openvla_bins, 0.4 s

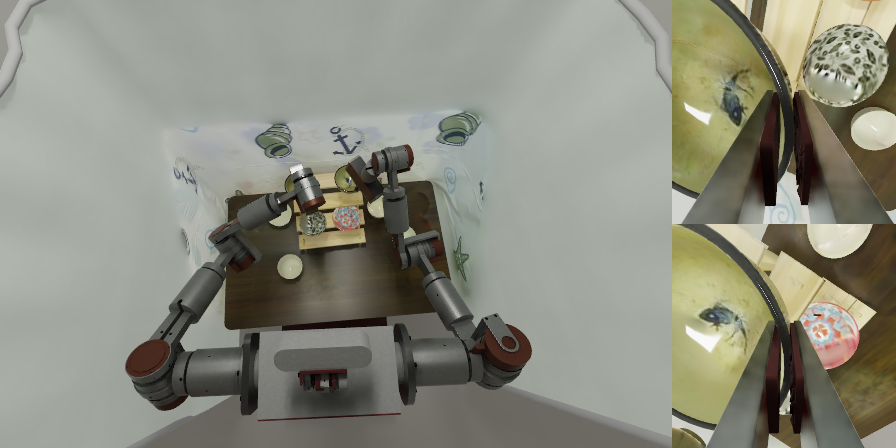R 84 -132 1202, -12 14 98, 58 81 -4, 3. L -114 -97 1177, -7 12 99, 36 93 -9, 6. Camera 1425, -1 -32 -95

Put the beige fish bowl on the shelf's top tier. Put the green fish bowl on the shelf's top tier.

124 126 133 128 128 128 0 129 125 136 128 128 128 0
